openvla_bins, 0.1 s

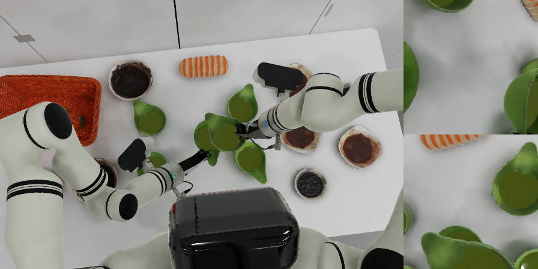R 105 3 893, -29 19 94, 95 13 27, 6. L 9 57 942, 54 -24 81, 60 -58 -56, 6. Camera 1032, 0 -21 -98

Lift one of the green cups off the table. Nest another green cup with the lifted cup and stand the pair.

122 127 129 128 127 128 0 128 128 128 128 128 128 0
